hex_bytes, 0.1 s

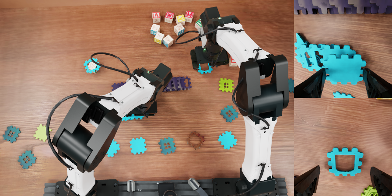R 196 862 410, 0 100 0, 99 0 12, 79. L -61 855 229, -23 97 -2, 97 23 8, 52. Camera 887, -3 95 31, 100 3 0

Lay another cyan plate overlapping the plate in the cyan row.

7FB7FC7FE8008008002A18088067FE8008008007EE
